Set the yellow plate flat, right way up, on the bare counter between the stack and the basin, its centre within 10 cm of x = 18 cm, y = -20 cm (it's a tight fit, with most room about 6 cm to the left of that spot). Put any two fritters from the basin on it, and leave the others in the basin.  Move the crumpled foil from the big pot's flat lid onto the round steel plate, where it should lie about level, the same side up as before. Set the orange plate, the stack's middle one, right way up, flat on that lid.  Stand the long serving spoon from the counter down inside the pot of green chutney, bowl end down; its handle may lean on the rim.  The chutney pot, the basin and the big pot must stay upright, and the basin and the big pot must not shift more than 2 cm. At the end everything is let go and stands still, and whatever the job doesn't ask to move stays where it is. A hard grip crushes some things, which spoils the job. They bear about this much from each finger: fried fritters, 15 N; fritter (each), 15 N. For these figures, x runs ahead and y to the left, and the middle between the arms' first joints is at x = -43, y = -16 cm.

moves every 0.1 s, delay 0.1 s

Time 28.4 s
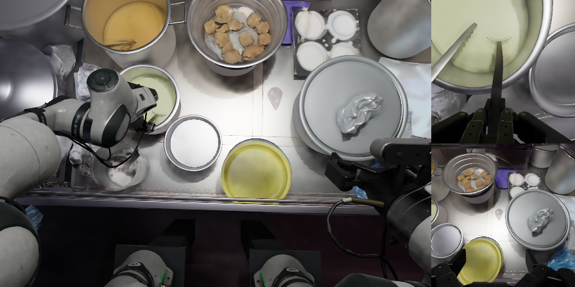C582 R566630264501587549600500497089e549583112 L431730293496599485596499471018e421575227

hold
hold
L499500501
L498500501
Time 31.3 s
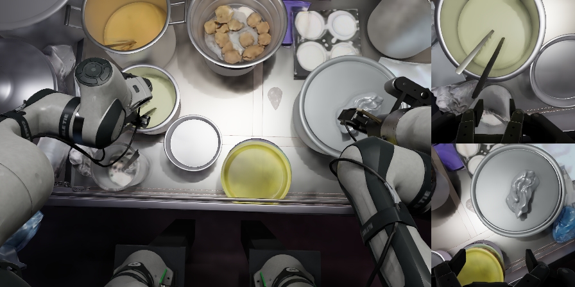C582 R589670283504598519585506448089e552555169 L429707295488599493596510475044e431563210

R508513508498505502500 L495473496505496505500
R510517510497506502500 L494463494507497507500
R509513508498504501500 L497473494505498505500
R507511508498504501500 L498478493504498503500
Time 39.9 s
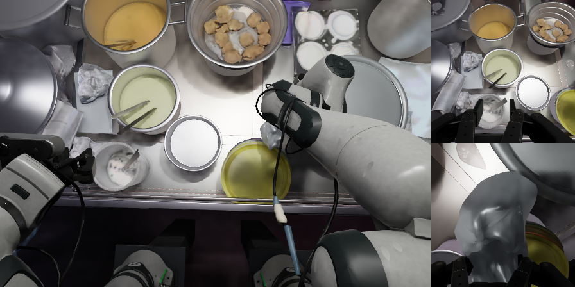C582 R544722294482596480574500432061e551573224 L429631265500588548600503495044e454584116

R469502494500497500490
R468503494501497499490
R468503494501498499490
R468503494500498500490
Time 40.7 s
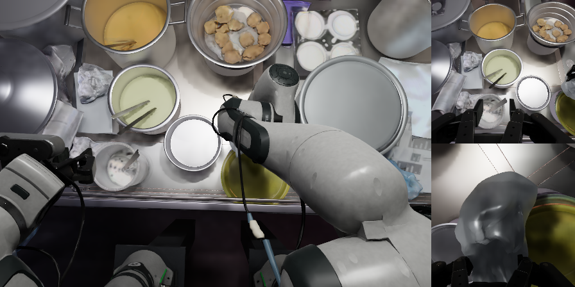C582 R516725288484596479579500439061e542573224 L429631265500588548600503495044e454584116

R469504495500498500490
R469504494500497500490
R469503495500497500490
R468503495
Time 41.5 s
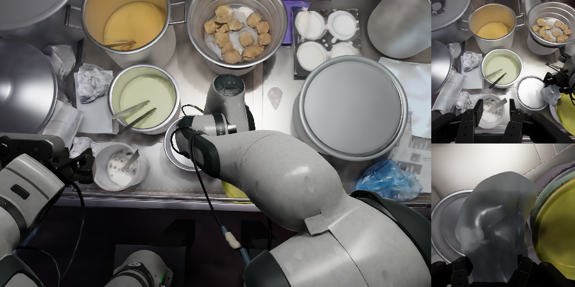C582 R489729283486597478584500445061e532577227 L429631265500588548600503495044e454584116

R471509496500498500490
R473517497
R476521497
R482525498
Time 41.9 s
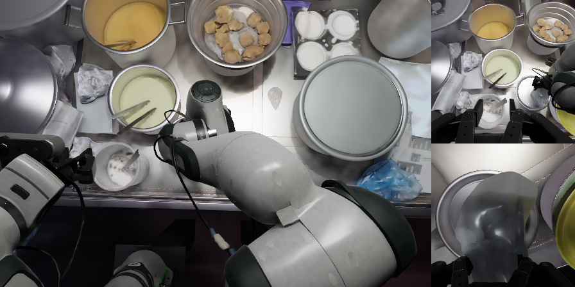C582 R477735281486596478585500447061e527582230 L429631265500588548600503495044e454584116

R487524500
R492517500
R494513500
R494510500
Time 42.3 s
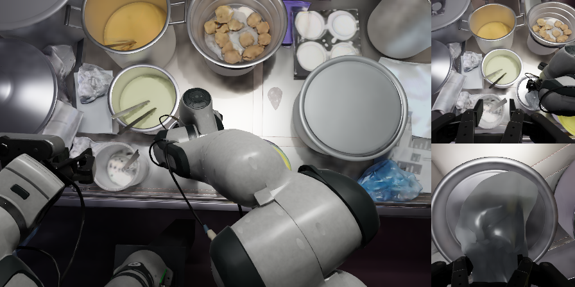C582 R473743280486596478585500447061e523588234 L429631265500588548600503495044e454584116

R495512500
R496511500
R498507501
R499505501
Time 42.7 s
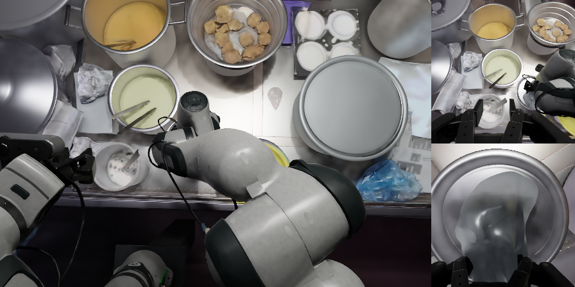C582 R471748280486596478585500447061e521592236 L429631265500588548600503495044e454584116

R500505501
R500507501
R500506501
R500503501
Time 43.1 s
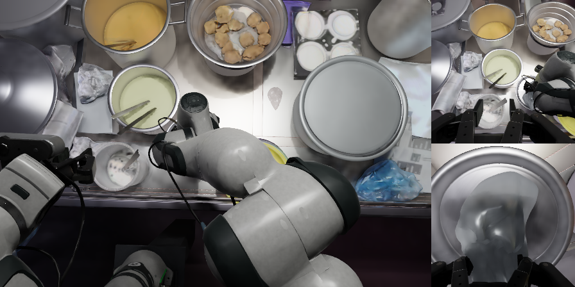C582 R470751280486596478585500447061e521593237 L429631265500588548600503495044e454584116

hold
R501500501500499499529
R501500501500499499529
R501500500500500499529
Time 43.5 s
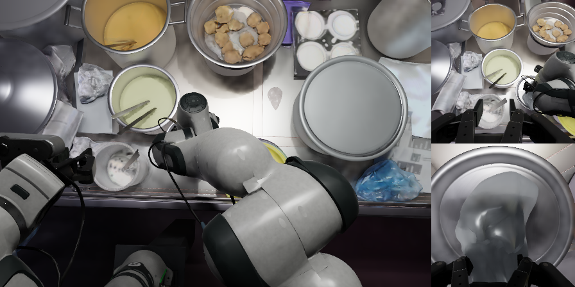C582 R470751280486596478585500447069e520594237 L429631265500588548600503495044e454584116

R500500500500500500521
R500500500500500500511
hold
hold
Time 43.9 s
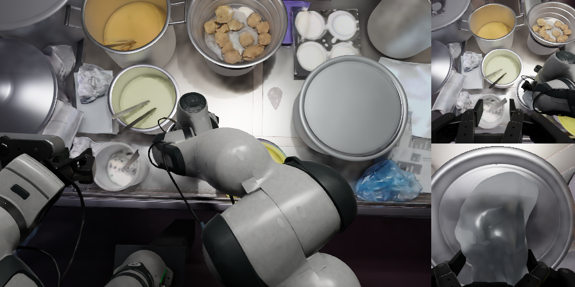C582 R471751280487597478585500447089e520593236 L429631265500588548600503495044e454584116

hold
R502482502
R503464504
R504451504
R504454503
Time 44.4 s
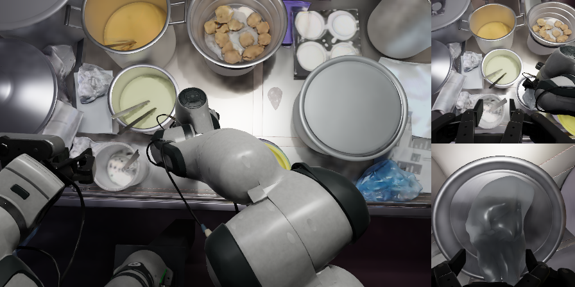C582 R471738282486597478585500447089e523587233 L429631265500588548600503495044e454584116

R516474502498492503460
R527486502496485506460
R534491505494484507460
R530488506494484507460
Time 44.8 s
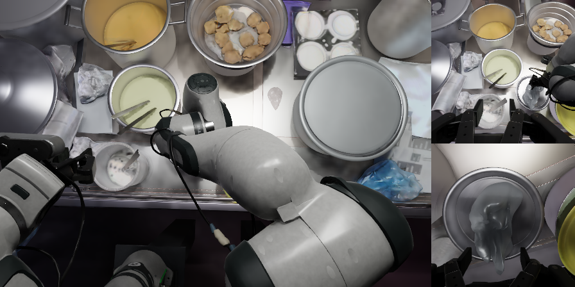C582 R481730284484594471593504462065e530581230 L429631265500588548600503495044e454584116

R524487504495484507460
R526488503495484507468
R530491504495484508478
R529492505495484508488
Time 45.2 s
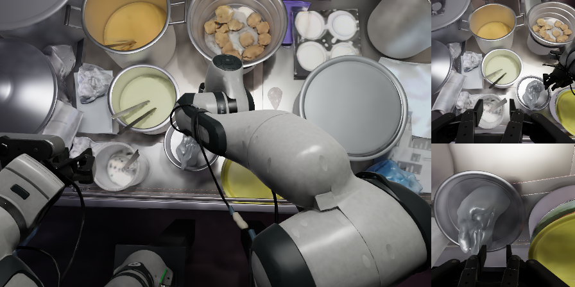C582 R493725285483590460598512486024e538582233 L429631265500588548600503495044e454584116

R527497505496485510500
R525498504496486511500
R526499505496487512500
R526499505496486512500
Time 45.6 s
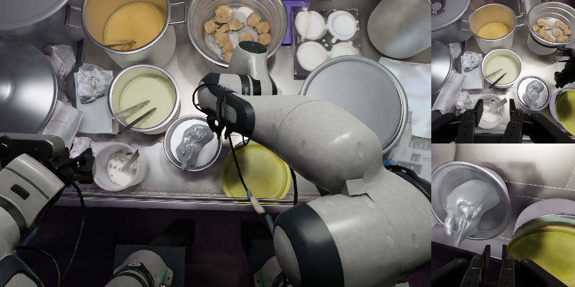C582 R505724287479585452596527506022e545585236 L429631265500588548600503495044e454584116

R525501505497486513500
R525503505497487513500
R527503506496487512500
R527502506496486512500
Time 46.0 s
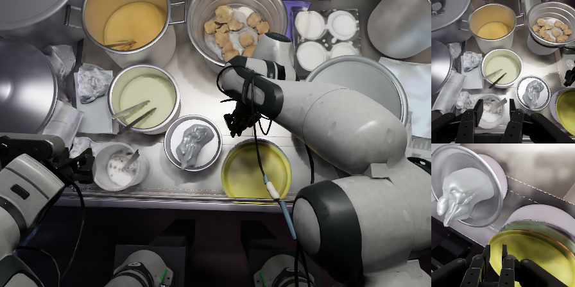C582 R517725289474578443586545523022e553591241 L429631265500588548600503495044e454584116

R525502507497487513500
R526502507498489515500
R528503507498490515500
R529503507498490515500
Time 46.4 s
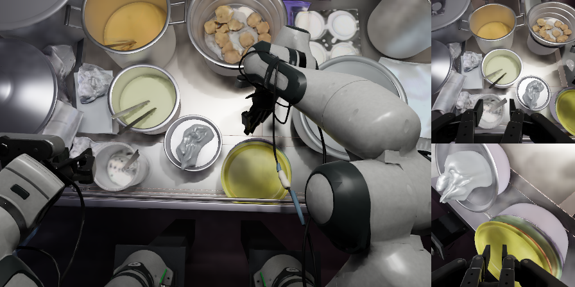C582 R528726292469570436570562535022e560600246 L429631265500588548600503495044e454584116

R524504506498489515500
R521506505498489515500
R518510502498490515500
R515512500498490516500
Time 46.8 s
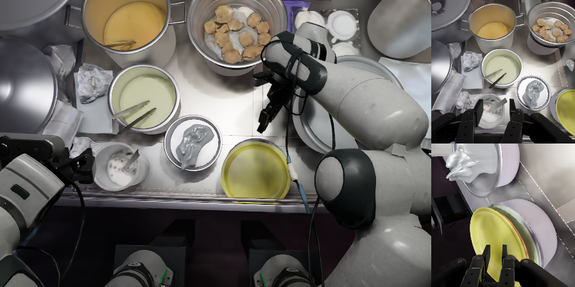C582 R538729293465561429548577543022e567612249 L429631265500588548600503495044e454584116

R509514498498490516500
R504515497499492513500
R501511498499495509500
R500507498499496507500
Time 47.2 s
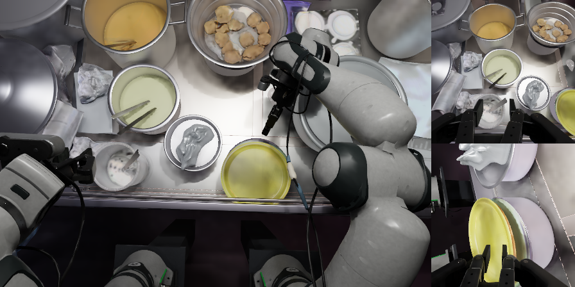C582 R540736291463553424527585546022e570624252 L429631265500588548600503495044e454584116

R500505498499496506500
R499508497500497505500
R499507497500498505500
R499505499500498504500
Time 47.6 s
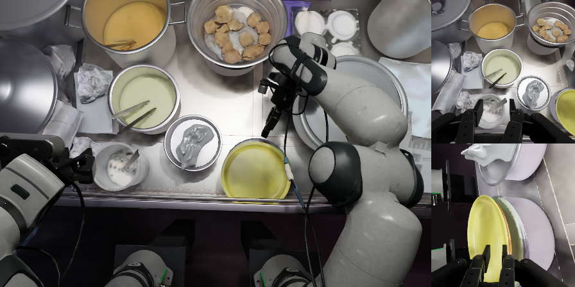C582 R540739290462550422518587546022e570630253 L429631265500588548600503495044e454584116

R499505498499498504500
R499506498499497504500
R500503499500498503500
hold
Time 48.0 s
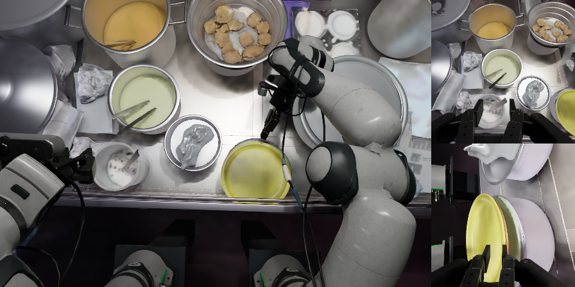C582 R540741289462547420513588546022e570633253 L429631265500588548600503495044e454584116

R500498501
hold
hold
hold
hold
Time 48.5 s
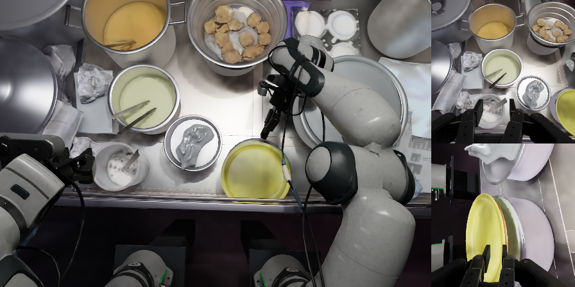C582 R540741289462547421512588546022e570633253 L429631265500588548600503495044e454584116

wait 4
R498503493
R496507486
R495508482
R496507485500500501500
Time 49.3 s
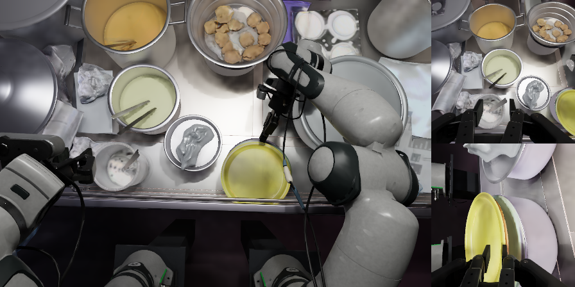C582 R539743284462547420512588546022e571631253 L429631265500588548600503495044e454584116

R498504487
R498504488
R498504488
R497504489
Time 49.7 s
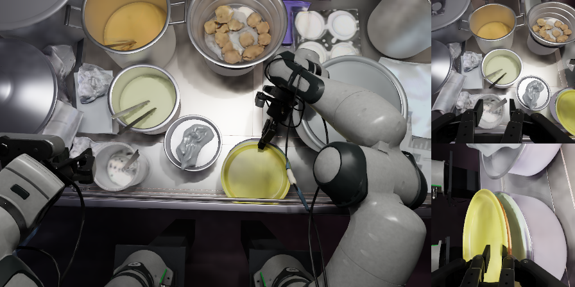C582 R538745279462546420511588546022e572629252 L429631265500588548600503495044e454584116

R498503494
R500500498
R501498501500501500478
R500499500500501500478
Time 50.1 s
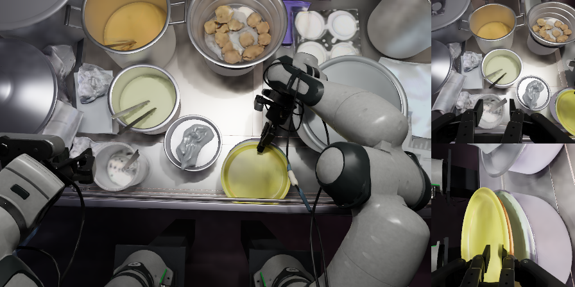C582 R537746278462547420511588546019e572627252 L429631265500588548600503495044e454584116

R499500499500500500482
R499500500500500500492
hold
hold
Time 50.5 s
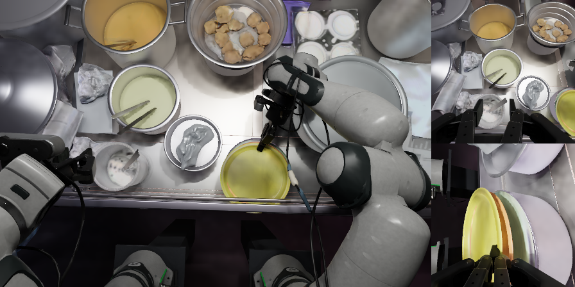C582 R537746278461547420511588546003e572626251 L429631265500588548600503495044e454584116

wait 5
R500492500
R500484500
R500471499
R500465499
R500478498
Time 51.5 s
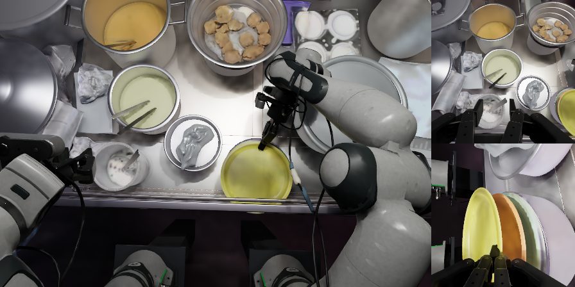C582 R537736278462547420511588546003e572621251 L429631265500588548600503495044e454584116

R500494498
R499505497
R499503499
R500498501
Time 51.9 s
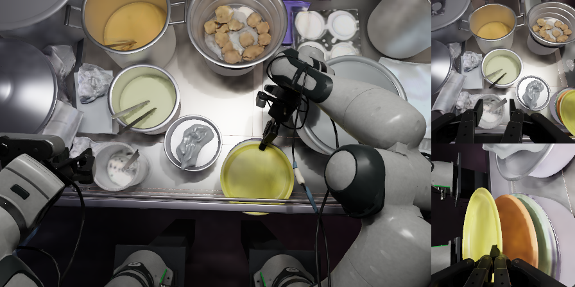C582 R537735278461547420511588546003e573618250 L429631265500588548600503495044e454584116

R500499500
hold
hold
hold
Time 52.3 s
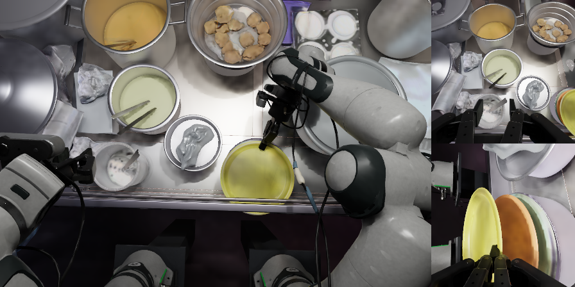C582 R537734277461546420511588546003e573616249 L429631265500588548600503495044e454584116

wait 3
R504491509505506496498
R508482519510511492498
R511473521512513492498
R509474518511513492498
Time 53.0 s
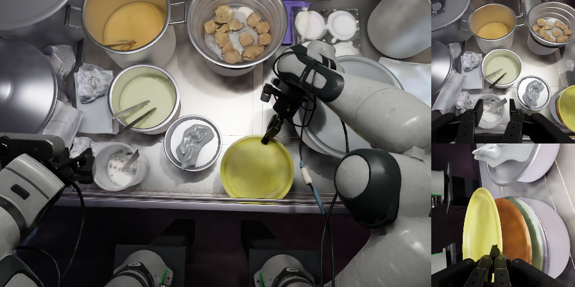C582 R541727285457559432525581554003e574607245 L429631265500588548600503495044e454584116

R505483518511513492498
R505481519511513492498
R504478520511513492498
R503480521512513492498
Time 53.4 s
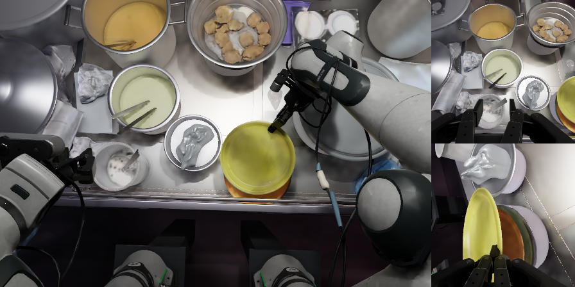C582 R544719294454574451546567559003e574591237 L429631265500588548600503495044e454584116

R500484519509512490498
R498485518507511488498
R495485520506510486498
R496485520506511485498
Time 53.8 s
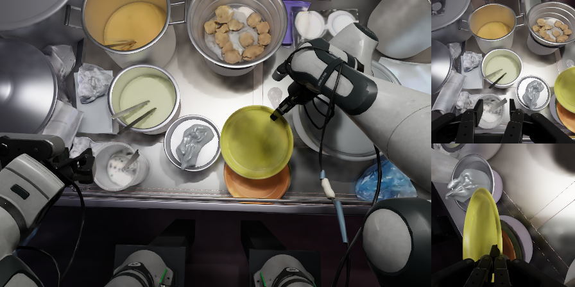C582 R543712303461587469566550556003e568580230 L429631265500588548600503495044e454584116

R495486519505511485498
R495487520505511486498
R494490520505511485498
R493490520505511485498
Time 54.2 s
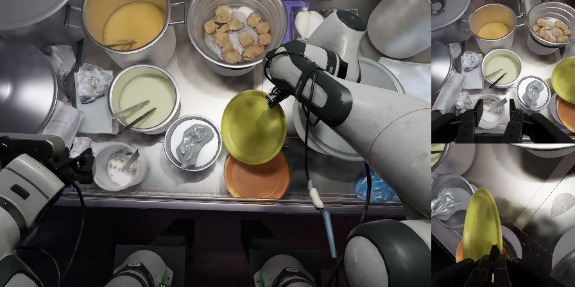C582 R540706312477595481584530546003e560575227 L429631265500588548600503495044e454584116

R491495518505510485498
R489498517505510486498
R484508516505508488498
R480515516504506490498
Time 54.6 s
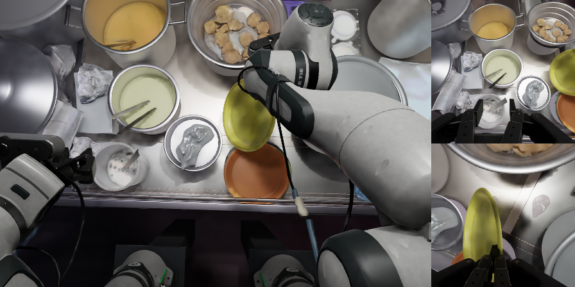C582 R535705319494599490593509535003e552575227 L429631265500588548600503495044e454584116

R480524514503506491498
R483526512503505492498
R487527509506503499498
R490527508508502506498
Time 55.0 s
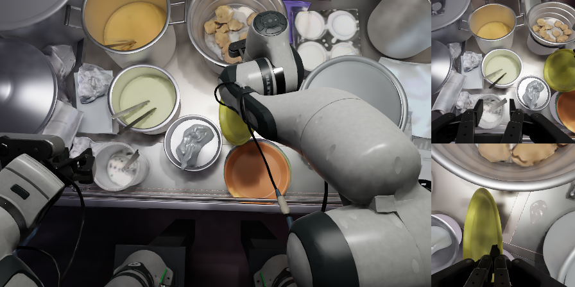C582 R526716324502600495596499529003e548580233 L429631265500588548600503495044e454584116

R498529505509500511498
R499529503509498514498
R499529503509499515498
R500529502509499514498
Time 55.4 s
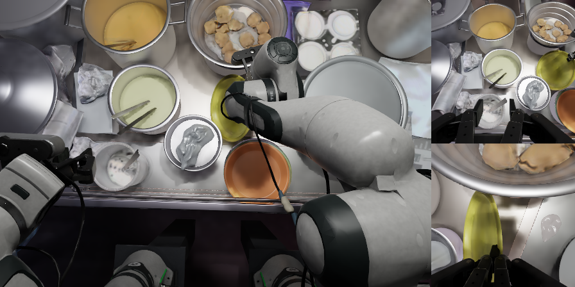C582 R525729325484598508595513530003e554585237 L429631265500588548600503495044e454584116

R504526504506499510498
R507523504504499507498
R511519506502499503498
R513519507
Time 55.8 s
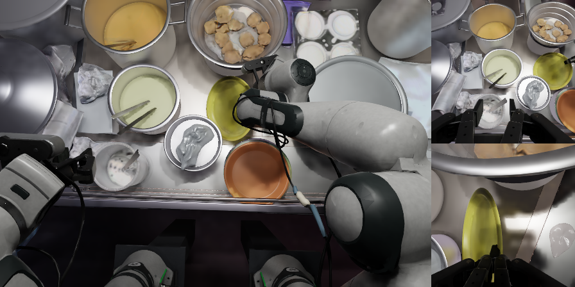C582 R528739327473595514592521532003e564593241 L429631265500588548600503495044e454584116

R514521506
R516524505
R516526504
R515526503500499499494
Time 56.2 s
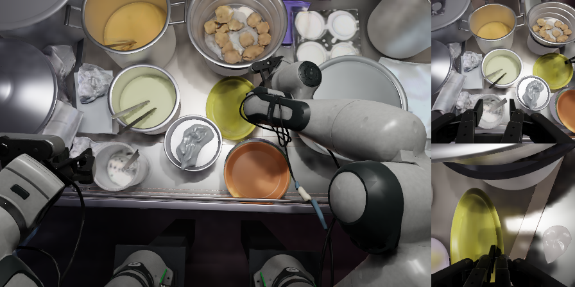C582 R534747330473595514592521532007e567600244 L429631265500588548600503495044e454584116

R513525503500499499493
R513525503500499499492
R513526503500499499491
R512527503500500499490
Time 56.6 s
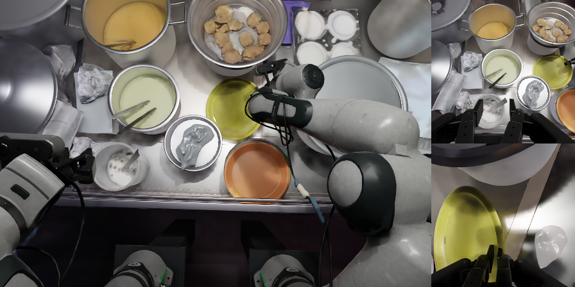C582 R539756331473595514592522532012e570607247 L429631265500588548600503495044e454584116

R509524502500500499489
R506521501501499499487
R505519500501499499486
R506520500500499499485
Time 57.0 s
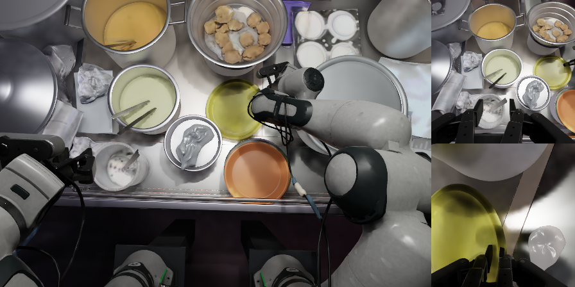C582 R541764332473595515592521531016e571615249 L429631265500588548600503495044e454584116

R506519500500499499485
R505516500500499499483
R504513500500499499483
R503509500500499499483
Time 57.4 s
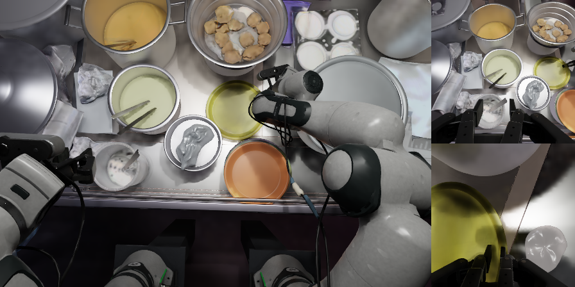C582 R542769332473595514592522532018e572619250 L429631265500588548600503495044e454584116

R503508499
R504509499
R504511499
R504512500
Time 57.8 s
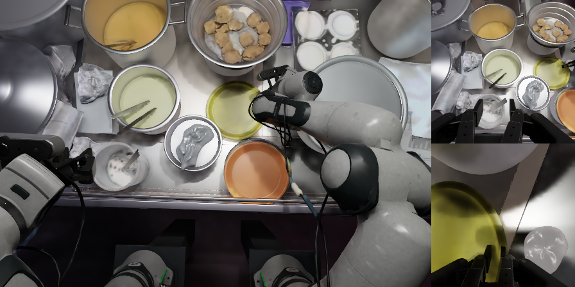C582 R543771333473595514592522531019e572621251 L429631265500588548600503495044e454584116

R504509500
R503506499
R503504499
R503503499500499499514
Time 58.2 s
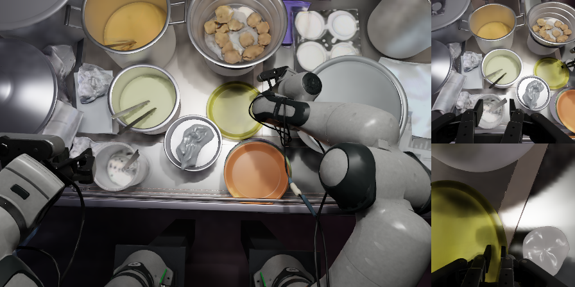C582 R543772333473595514592522532019e572623251 L429631265500588548600503495044e454584116

R503503499500499499511
R503503499500499499511
R503502499500500499506
hold
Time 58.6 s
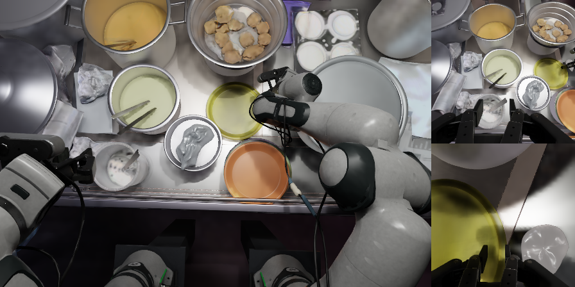C582 R544773332473595514592521532030e572623251 L429631265500588548600503495044e454584116

hold
hold
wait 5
R501495499
R503489499
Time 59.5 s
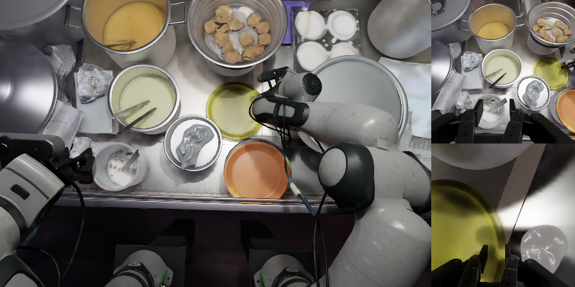C582 R544773332474595514592521532030e572621251 L429631265500588548600503495044e454584116

R507475496
R510465494
R497453498501500498531
R484449503503501496531
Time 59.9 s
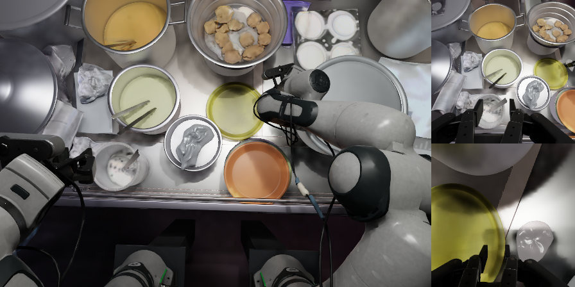C582 R547759332475596515593520532033e571610248 L429631265500588548600503495044e454584116

R474448506504502495528
R478450506504502494518
R486450507502501495508
R485449508502502495500
